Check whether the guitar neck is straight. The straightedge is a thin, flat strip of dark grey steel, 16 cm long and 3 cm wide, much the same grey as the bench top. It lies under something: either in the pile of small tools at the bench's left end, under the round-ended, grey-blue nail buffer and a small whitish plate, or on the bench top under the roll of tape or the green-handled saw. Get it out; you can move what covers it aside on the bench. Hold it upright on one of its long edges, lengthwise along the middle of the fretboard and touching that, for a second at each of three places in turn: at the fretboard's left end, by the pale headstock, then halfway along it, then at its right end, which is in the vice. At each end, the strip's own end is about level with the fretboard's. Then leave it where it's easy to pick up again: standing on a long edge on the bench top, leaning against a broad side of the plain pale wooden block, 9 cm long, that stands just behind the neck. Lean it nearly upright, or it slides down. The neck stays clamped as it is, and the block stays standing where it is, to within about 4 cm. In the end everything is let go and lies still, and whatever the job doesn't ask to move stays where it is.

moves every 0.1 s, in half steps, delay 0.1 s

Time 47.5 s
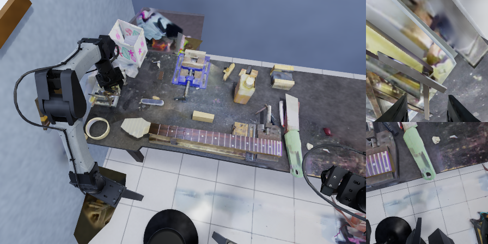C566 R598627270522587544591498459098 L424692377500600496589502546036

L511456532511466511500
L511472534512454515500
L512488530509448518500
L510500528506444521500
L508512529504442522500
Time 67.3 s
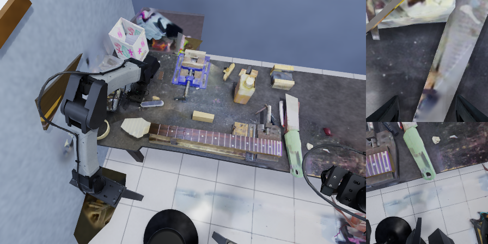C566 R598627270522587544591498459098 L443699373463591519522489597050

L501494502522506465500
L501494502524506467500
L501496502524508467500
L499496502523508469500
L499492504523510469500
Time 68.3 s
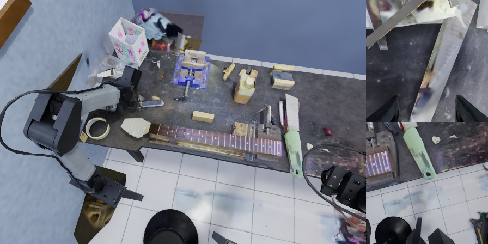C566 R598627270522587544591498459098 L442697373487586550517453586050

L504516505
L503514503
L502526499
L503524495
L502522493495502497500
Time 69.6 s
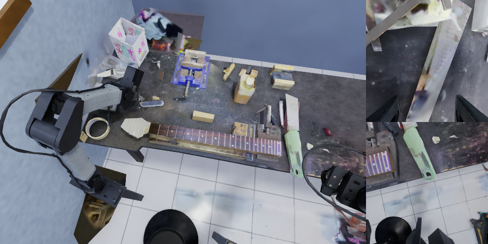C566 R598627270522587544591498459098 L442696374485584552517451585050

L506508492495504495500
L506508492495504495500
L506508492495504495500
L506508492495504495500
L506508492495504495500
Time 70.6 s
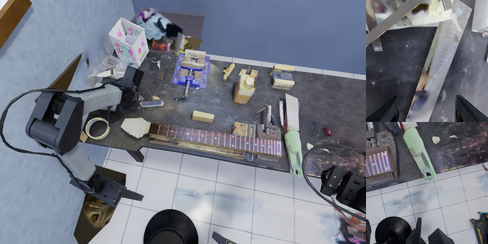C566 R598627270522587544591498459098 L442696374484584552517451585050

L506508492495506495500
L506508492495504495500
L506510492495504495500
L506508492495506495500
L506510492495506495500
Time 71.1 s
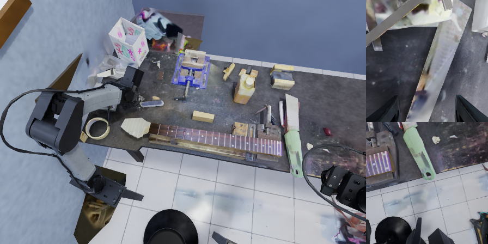C566 R598627270522587544591498459098 L442696374484584552517451585050

L506510492495506495500
L506508492495506495500
L506510492495504495500
L506510492495504495500
L506508492495504495500
L506508492495506495500
L506508492495506495500
L506510492495506495500
L506510492495506495500
L506510492495506495500
L506510492495504495500
L506510492495504495500
L506510492495506495500
L506510492495506495500
L506508492495506495500
L506508492495506495500
L506510492495506495500
L506510492495504495500
L506510492495504495500
L506510492495506495500
L506508492495506495500
L506510492493506496500
L506508492495506495500
L506508492495506495500
L506510492495506495500
L506508492495504495500
L506510492495504495500
L506510492495506495500
L506510492495506495500
L506508492495506495500
L506510492493506496500
L506510492495506495500
L506508492495506495500
L506510492495506495500
L506508492495504495500
L506508492495504495500
L506508492495506495500
L506508492495506495500
L506508492495506495500
L506510492495506495500
L506508492495506495500
L506508492495506495500
L506510492495504495500
L506510492495504495500
L506510492495506495500
L506508492495506495500
L506510492493506496500
L506510492495506495500
L507508494495506495500
L506508492495506495500
L506508492495504495500
L506510492495504495500
L506510492495506495500
L506508492495506495500
L506510492493506496500
L506510492495506495500
L507508494495506495500
L506508492495506495500
L506510492495504495500
L506510492495504495500
L506508492495506495500
L506510492495506495500
L506510492493506496500
L506510492493506496500
L507508494495506495500
L507508494495506495500
L506508492495504495500
L506508492495506495500
L506508492495506495500
L506508492495506495500
L506510492495506495500
L506510492495506495500
L506510492495504495500
L506510492495504495500
L506508492495506495500
L506508492495506495500
L506510492493506496500
L506510492495506495500
L507508494495506495500
L506510492495506495500
L506508492495504495500
L506510492495506495500
L506510492495506495500
L506510492493506496500
L506510492495506495500
L506508492495506495500
L506510492495504495500
L506510492495504495500
L506510492495506495500
L506508492495506495500
L506508492495506495500
L506510492495506495500
L506510492495506495500
L506508492495506495500
L506510492495504495500
L506508492495506495500
L506510492495506495500
L506508492495506495500
L506510492495506495500
L506508492495506495500
L506508492495506495500
L506510492495506495500
L506510492495506495500
L506510492495506495500
L506508492495506495500
L506510492495506495500
L506508492495506495500
L506508492495504495500
L506510492495504495500
L506508492495506495500
L506508492495506495500
L506510492495506495500
L506508492495506495500
L506508492495506495500
L506510492495506495500
L506508492495506495500
L506508492495504495500
L506508492495506495500
L506510492495506495500
L506510492495506495500
L506508492495506495500
L506510492495506495500
L506508492495504495500
L506508492495506495500
L506508492495506495500
L506510492493506496500
L506510492495506495500
L506508492495506495500
L506508492495506495500
L506510492495506495500
L506510492495506495500
L506508492495506495500
L506510492493506496500
L506502492495506495500
L507496494495506495500
L507492494495506495500
L507486494495506495500
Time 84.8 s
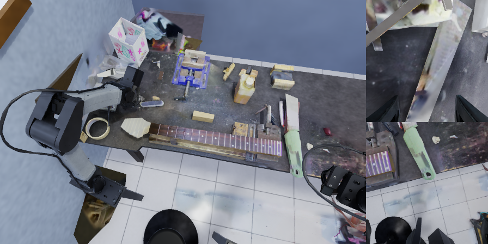C566 R598627270522587544591498459098 L442696374484584552516451585050

L507486494495506495500
L507486494496506493500
L507488494496504493500
L506490492494506493500
L504490493495506495500
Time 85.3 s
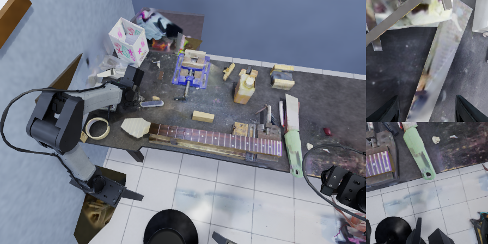C566 R598627270522587544591498459098 L442697374484585551517452586050

L507490494496506495500
L506492492496506493500
L504492493496506493500
L506492492495506495500
L506494492495506495500
L504492493496506493500
L504490493496504493500
L506492492495506495500
L504488493495506495500
L504482493496506493500
L504478493496506493500
L504474493496506493500
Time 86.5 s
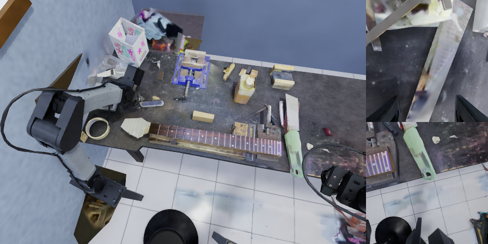C566 R598627270522587544591498459098 L442697374484585550517452586050

L505474495496506493500
L507474496498506492500
L508474498500506492500
L508474500500504492500
L508474500500504492500
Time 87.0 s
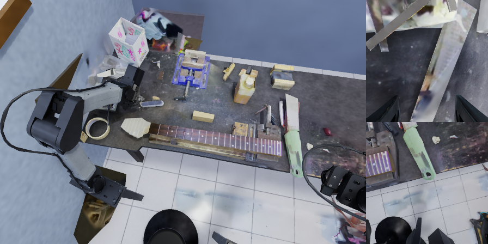C566 R598627270522587544591498459098 L441697373483586548517454587050

L508476500500506492500
L506476498500506492500
L508476498500506492500
L508474500500506492500
L508474500500506492500
L508476500500506492500
L508476498500506492500
L506476498500506492500
L507482494499508490500
L506490490499512488500
L502494485498516486500
L499498480496518485500
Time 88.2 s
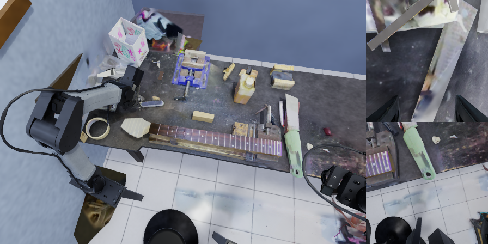C566 R598627270522587544591498459098 L441697373484586549517453587050

L491500475492518486500
L486500473490518486500
L481500468491516488500
L478500465491516488500
L475500463489516491500
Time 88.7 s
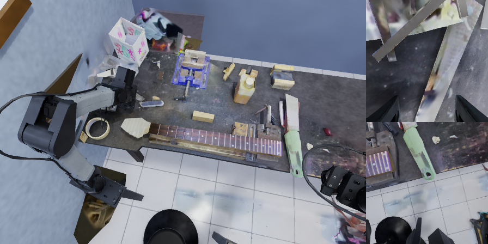C566 R598627270522587544591498459098 L440697372496587550517451586050

L475500463490516492500
L474500464490516494500
L474500464491514496500
L473500462491512498500
L471498460492512500500
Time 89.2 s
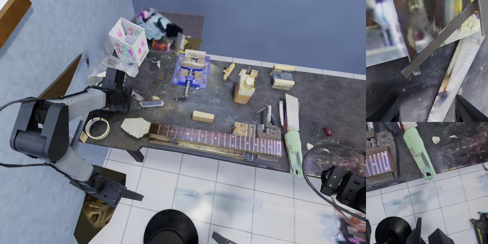C566 R598627270522587544591498459098 L438697369507588547517453587050

L470498458492510502500
L472498458492510502500
L470496458494508502500
L470496458494508502500
L476496465495506504500
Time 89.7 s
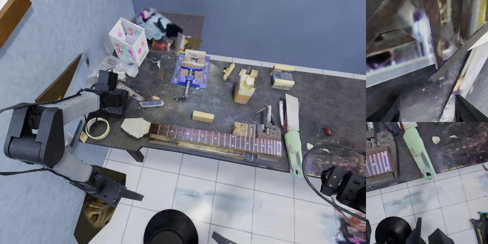C566 R598627270522587544591498459098 L435697364512589544518455587050

L478488473497506505500
L479478475499506504500
L479474475497504505500
L480468481500504506500
L485468490504504505500
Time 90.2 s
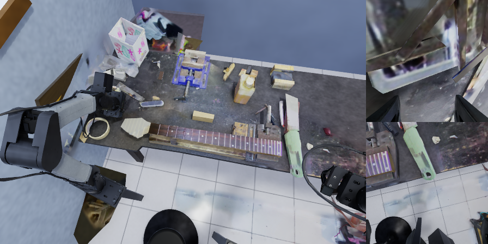C566 R598627270522587544591498459098 L433697360513591539519459589050

L487468497507504504500
L488466503510504506500
L488468503510504506500
L488468503510504506500
L488468503510504506500
L488468503510502506500
L488468503510502506500
L488468503510502506500
L488468503510502506500
L488468503510502506500
L488468503508502506500
L488468503510502506500
L490478501505502503500
L493488498501504502500
L495494495498504501500
L497494497
L498498494498504499500
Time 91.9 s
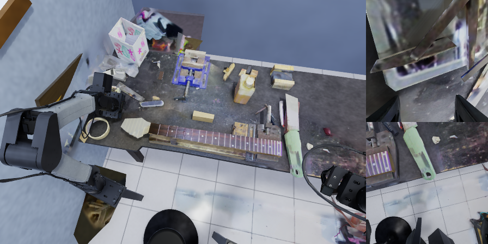C566 R598627270522587544591498459098 L432697359514592537519460590050

L498498494
L500504494
L500510492494504500500
L501516489491504498500
L503518489491504498500
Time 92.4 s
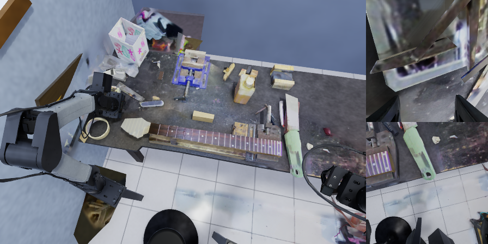C566 R598627270522587544591498459098 L432697359514592537519461590050

L503518489493504498500
L501518489494504500500
L501518487494504500500
L501518487494504500500
L501518487494504500500
L501518487494504500500
L501518487494504500500
L501518487494504500500
L501518487494504500500
L501518487494504500500
L501518487494504502500
L501518487494504502500
L501518487494504500500
L501518487494504500500
L501518487494504500500
L501518487494504500500
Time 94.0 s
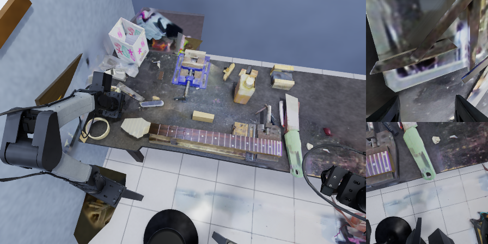C566 R598627270522587544591498459098 L432697359515592536518461590050

L501518487494504500500
L501518487494504502500
L501518487494504502500
L501518487494504500500
L501518487494504500500
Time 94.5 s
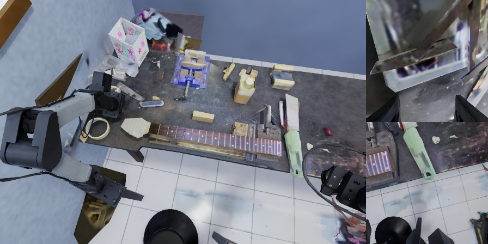C566 R598627270522587544591498459098 L432697359515592536518461590050

L501518487494504500500
L501518487494504500500
L501518487494504500500
L501518487494504502500
L501518487494504502500
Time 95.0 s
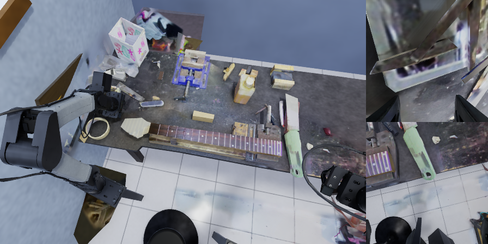C566 R598627270522587544591498459098 L432697359515592536518461590050

L501518487494504500500
L501518487494504500500
L503518487494504500500
L501518487494504500500
L501518487494504500500
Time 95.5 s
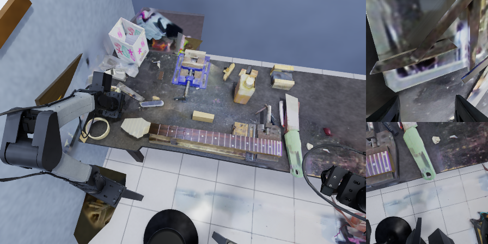C566 R598627270522587544591498459098 L432697359515592536518461590050

L501518487494504502500
L501518487494504502500
L501518487494504500500
L501518487494504500500
L501518487494506500500
L501518487494504500500
L501518487494504500500
L501518487494504502500
L501518487494504502500
L501518487494504502500
L501518487494504500500
L501518487494504500500
L501518487494504500500
L503518487494504500500
L501518487494504502500
L501518487494504502500
L501518487494504502500
L501518487494504500500
L501518487494504500500
L501518487494506500500
L503518487494506502500
L501518487494504502500
L501518487494504502500
L501518487494504500500
L501518487494504500500
L501518487494504500500
L501518487494504500500
L501518487494504502500
L501518487494504502500
L501518487494504502500
L501518487494504500500
L501518487494504500500
L501518487494504500500
L501518487494504502500
L501518487494504502500
L501518487494504500500
L501518487494504500500
L503518487494506500500
L501518487494504502500
L501518487494504502500
L501518487494504502500
L501518487494504500500
L501518487494504500500
L501518487494504500500
L501518487494504502500
L501518487494504502500
L501518487494504500500
L501518487494504500500
L503518487494506500500
L503518487494504502500
L501518487494504502500
L501518487494504502500
L501518487494504500500
L501518487494504500500
L501518487494504500500
L501518487494504502500
L501518487494504502500
L501518487494504500500
L501518487494504500500
L501518487494506500500
L501518487494506502500
L501518487494504502500
L501518487494504502500
L501518487494504500500
L501518487494504500500
L501518487494504502500
L503518487494504502500
L501518487494504502500
L499518488494504502500
L499518488494504502500
L501518487494504502500
L501518487494504500500
L499518488494504502500
L501518487494504502500
L501518487494504500500
L501518487494504500500
L501518487494504502500
L501518487494504502500
L501518487494504500500
L501518487494504502500
L501518487494506502500
L501518487494504500500
L501518487494504500500
L501518487494504500500
L503518487494504502500
L501518487494504502500
L501518487494504502500
L501518487494504502500
L501518487494504502500
L499518488494504502500
L499518488494504502500
L499518488494504502500
L501518487494504502500
L501518487494504500500
L499518488494504500500
L501518487494504502500
L503518487494504502500
L501518487494504502500
L499518488494504502500
L499518488494504502500
L501518487494504502500
L501518487494504502500
L499518488494504502500
L499518488494504502500
L499518488494504502500
L501518487494504500500
L501518487494504500500
L501518487494504502500
L501518487494504502500
L501518487494504500500
L501518487494504500500
L501518487494504502500
L501518487494504502500
L501518487494504502500
L501518487494504502500
L501518487494504502500
L499518488494504500500
L499518488494504502500
L501518487494504502500
L503518487494504500500
L501518487494504500500
L501518487494504502500
L501518487494506502500
L501518487494504502500
L501518487494504502500
L501518487494504500500
L499518488494504502500
L501518487494504502500
L501518487494504500500
L501518487494504500500
L501518487494504502500
L501518487494504502500
L501518487494504500500
L499518488494504502500
L501518487494504502500
L501518487494504500500
L501518487494504500500
L501518487494504502500
L503518487494506502500
L501518487494504500500
L501518487494504500500
L501518487494504502500
L501518487494504502500
L501518487494504500500
L501518487494504500500
L501518487494504502500
L503518487494506502500
L501518487494504500500
L501518487494504500500
L501518487494504502500
L503518487494504502500
L501518487494504502500
L499518488494504502500
L499518488494504502500
L501518487494504502500
L501518487494504500500
L499518488494504502500
L501518487494504502500
L501518487494504502500
L499518488494504500500
L499518488494504502500
L501518487494504502500
L503518487494504500500
L501518487494504500500
L501518487494504502500
L501518487494506502500
L501518487494504502500
L501518487494504502500
L501518487494504500500
L499518488494504502500
L501518487494504502500
L501518487494504500500
L499518488494504500500
L501518487494504502500
L503518487494504502500
L501518487494504502500
L499518488494504502500
L499518488494504502500
L501518487494504502500
L501518487494504502500
L499518488494504502500
L499518488494504502500
L499518488494504502500
L501518487494504502500
L501518487494504500500
L499518488494504502500
L501518487494504502500
L501518487494504502500
L501518487494504500500
L499518488494504502500
L501518487494504502500
L501518487494504500500
L499518488494504500500
L501518487494504502500
L503518487494504502500
L501518487494504502500
L499518488494504502500
L499518488494504502500
L501518487494504502500
L501518487494504502500
L499518488494504502500
L499518488494504502500
L499518488494504502500
L501518487494504502500
L501518487494504502500
L499518488494504502500
L499518488494504502500
L499518488494504502500
L501518487494504500500
L501518487494504502500
L501518487494504502500
L501518487494504502500
L499518488494504502500
L499518488494504502500
L499518488494504502500
L501518487494504502500
L501518487494504500500
L499518488494504500500
L501518487494504502500
L503518487494504502500
L501518487494504502500
L499518488494504502500
L499518488494504502500
L501518487494504502500
L501518487494504502500
L499518488494504502500
L499518488494504502500
L499518488494504502500
L501518487494504502500
L501518487494504502500
L499518488494504502500
L499518488494504502500
L499518488494504502500
L501518487494504500500
L501518487494504502500
L501518487494504502500
L501518487494504502500
L499518488494504502500
L499518488494504502500
L499518488494504502500
L501518487494504502500
L501518487494504502500
L501518487494504500500
L499518488494504502500
L501518487494504502500
L501518487494504502500
L499518488494504502500
L499518488494504502500
L501518487494504502500
L501518487494504502500
L499518488494504502500
L499518488494504502500
L499518488494504502500
L501518487494504502500
L501518487494504502500
L499518488494504502500
L499518488494504502500
L499518488494504502500
L501518487494504502500
L501518487494504502500
L499518488494504502500
L499518488494504502500
L499518488494504502500
L501518487494504502500
L501518487494504502500
L499518488494504502500
L499518488494504502500
L499518488494504502500
L501518487494504502500
L501518487494504502500
L499518488494504502500
L499518488494504502500
L499518488494504502500
L501518487494504502500
L501518487494504502500
L499518488494504502500
L499518488494504502500
L499518488494504502500
L501518487494504502500
L501518487494504502500
L499518488494504502500
L499518488494504502500
L502508491496504499500
L503498495499504496500
L504490499501504496500
L507480502505504495500
L505482503505504495500
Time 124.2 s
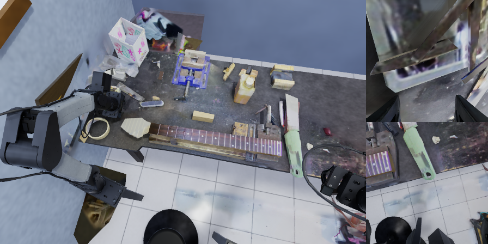C566 R598627270522587544591498459098 L432697359516592536518461591050

L505482503505504495500
L507482502505504496500
L507482502505504496500
L505482503503506497500
L505482503503504497500
L507482502505506496500
L505482503506504498500
L505482503506506498500
L505482503506504498500
L505482503505504496500
L505482503505504496500
L505482503506506498500
L507482502506506498500
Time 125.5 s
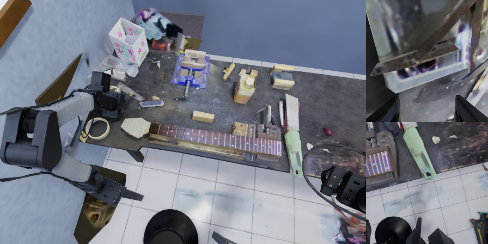C566 R598627270522587544591498459098 L432697359517592536517462591050

L505482503506504498500
L505482503506504498500
L505482503506504498500
L505482503506504498500
L505482503506504498500
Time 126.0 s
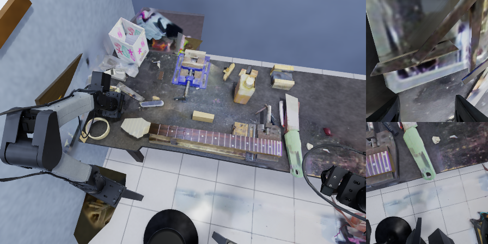C566 R598627270522587544591498459098 L432697359517592536517462591050

L503482503506504498500
L503482503506504498500
L505482503506504498500
L505482503506504498500
L503482503506504498500
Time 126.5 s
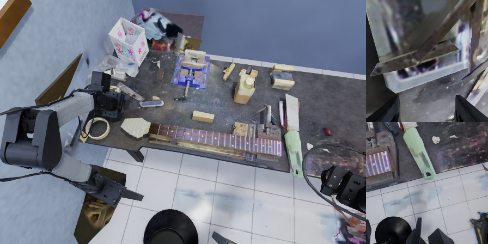C566 R598627270522587544591498459098 L432697359517592536517462591050

L503482503506504498500
L505482503506504498500
L505482503506506498500
L505482503506504498500
L505482503506504498500
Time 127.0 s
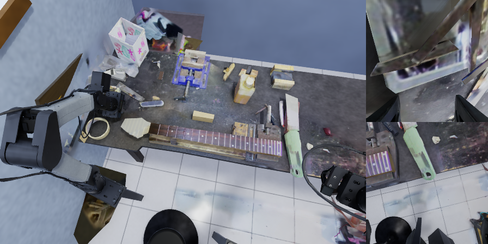C566 R598627270522587544591498459098 L432697359517592536517462591050

L505482503506504498500
L503482503506504498500
L503482503506504498500
L505482503506504498500
L505482503506504498500
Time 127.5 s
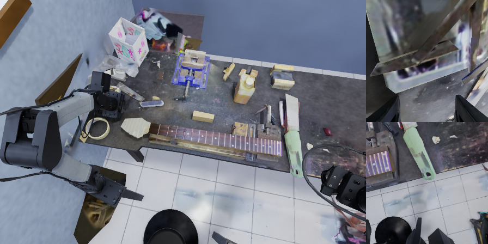C566 R598627270522587544591498459098 L432697359517592536517462591050

L503482503506504498500
L503482503506504498500
L505482503506504498500
L505482503506504498500
L503482503506504498500
L503482503506504498500
L505482503506504498500
L505482503506506498500
L505482503506504498500
L505482503506504498500
L505482503506504498500
L503482503506504498500
L503482503506504498500
L505482503506504498500
L505482503506504498500
L503482503506504498500
L503482503506504498500
L505482503506504498500
L505482503506504498500
L505482503506504498500
L503482503506504498500
L503482503506504498500
L503482503506504498500
L505482503506504498500
L505482503506506498500
L505482503506504498500
L505482503506504498500
L505482503506504498500
L503482503506504498500
L503482503506504498500
L503482503506504498500
L505482503506504498500
L505482503506506498500
L505482503506504498500
L505482503506504498500
L505482503506504498500
L503482503506504498500
L503482503506504498500
L505482503506504498500
L505482503506504498500
L505482503506504498500
L503482503506504498500
L503482503506504498500
L503482503506504498500
L505482503506504498500
L505482503506504498500
L505482503506504498500
L503482503506504498500
L503482503506504498500
L505482503506504498500
L505482503506506498500
L505482503506504498500
L505482503506504498500
L505482503506504498500
L503482503506504498500
L503482503506504498500
L505482503506504498500
L505482503506504498500
L503482503506504498500
L503442503506504498500
L501402504506504498500
L502378508508504498500
L500500500500500500500
L500500500500500500500
L504500536520500499500
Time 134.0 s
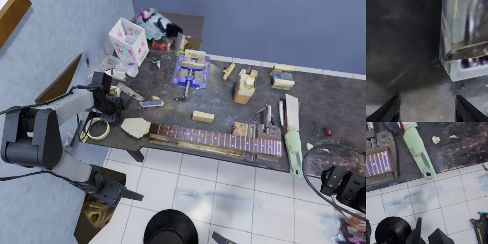C566 R598627270522587544591498459098 L431699349515597516517481597050

L506500552531500498500
L503498543526502497500
L504496546525504499500
L503496534518504499500
L504492545525506499500
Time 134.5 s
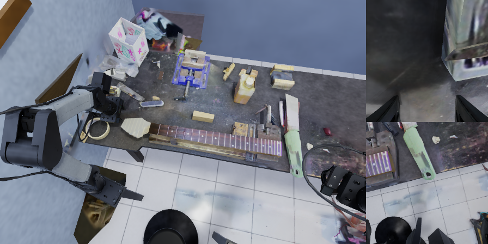C566 R598627270522587544591498459098 L432699349516597518515480597050

L501492535519506501500
L500490531517506502500
L500488531517506502500
L500486529517506502500
L500484529517506502500
L500482529517506502500
L501466533523504500500
L502428539535504499500
L504378545551502497500
L505338540562502493500
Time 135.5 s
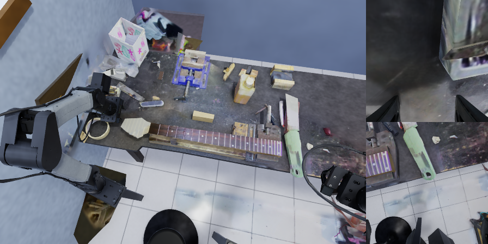C566 R598627270522587544591498459098 L432698349516596521514477596050

L504302545575500492500
L505300557576500492500
L505340550561502494500
L505380542546502496500
L506392544543502497500
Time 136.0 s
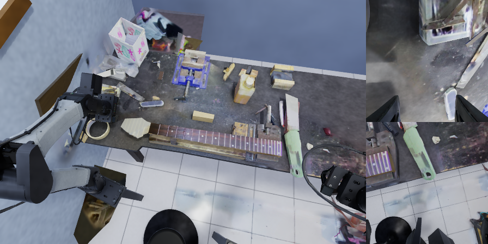C566 R598627270522587544591498459098 L432685349518591536513461591050

L506392544543502497500
L504390545543502497500
L504390545543502497500
L503396543541502497500
L504410536534502497500
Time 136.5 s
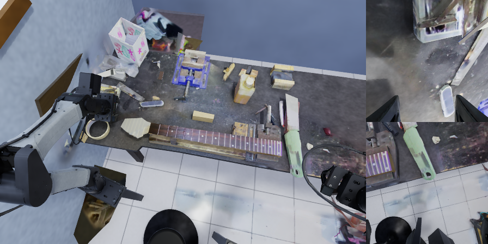C566 R598627270522587544591498459098 L432682350519589541512457589050

L502434524524502498500
L501460512515502500500
L501480504506502500500
L501490502
L500494500
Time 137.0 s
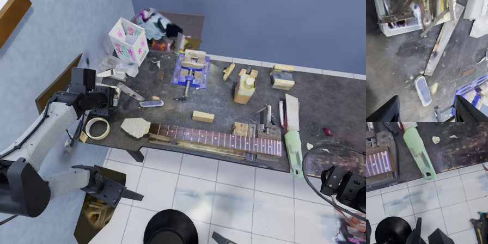C566 R598627270522587544591498459098 L432673354520584551512446583050

hold
hold
hold
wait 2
L503508512493506504500
L507516525486512510500
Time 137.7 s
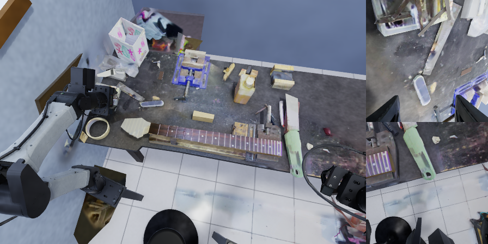C566 R598627270522587544591498459098 L432672354520583552513446583050

L512528544475520515500
L513542548468526521500
L517544555467530523500
L517542555468532525500
L516542558469534525500
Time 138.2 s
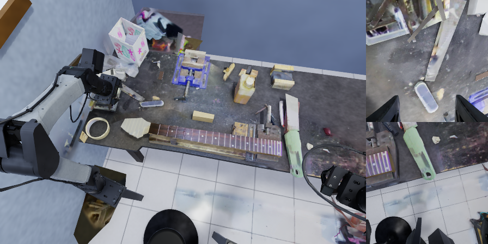C566 R598627270522587544591498459098 L434675363517593532529464589050

L513542555471532524500
L508536537480524518500
L506534531482522517500
L505532526482520517500
L508536531481518515500
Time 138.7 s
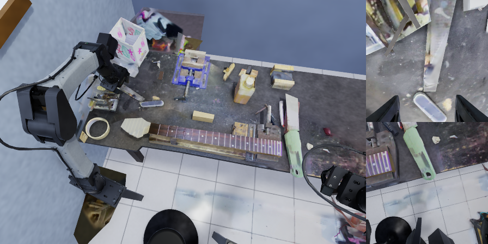C566 R598627270522587544591498459098 L437679373510598514547483587050

L506538521481516515500
L504534514487510512500
L503530512490510509500
L502528508488508509500
L503532510486510510500
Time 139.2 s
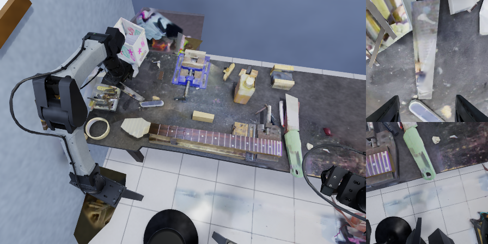C566 R598627270522587544591498459098 L438681378506600506555491583050

L503536512484510511500
L503536512484510511500
L504534507488506509500
L502530501492504508500
L501526496493502506500
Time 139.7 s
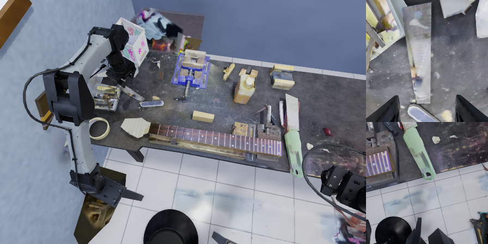C566 R598627270522587544591498459098 L439682381503600501558497581050

L500526494493502506500
L498526494493502506500
L498526494493502506500
L500524494493502504500
L500518494
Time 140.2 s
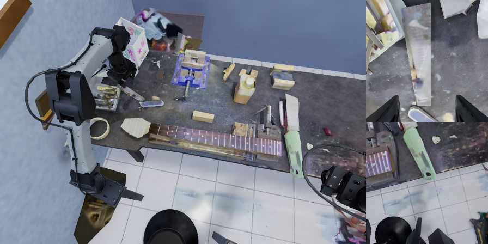C566 R598627270522587544591498459098 L439684381501600500559499581050

L499510496
L499504496
L499504496
L499504496
L499504496
L499504496
L499504496
L499504496
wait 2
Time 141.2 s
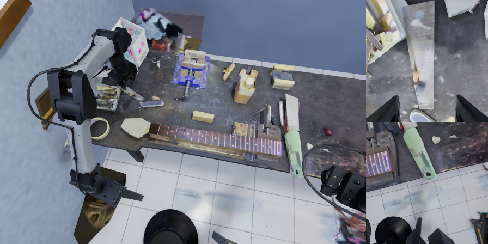C566 R598627270522587544591498459098 L439686380500600498560501580050

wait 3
L508518490500498500500
L516538481500496500500
L514528484
L515516488504494499500
L515512494508492498500
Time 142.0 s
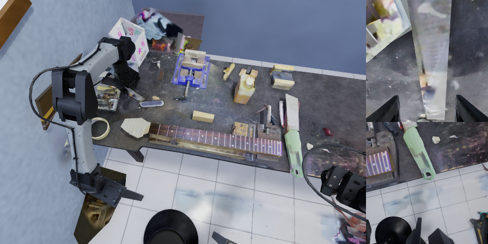C566 R598627270522587544591498459098 L440694376499600494560505580050

L514512490508492498500
L515502494508492498500
L512490499510492497500
L510488506510494497500
L510494506510496497500
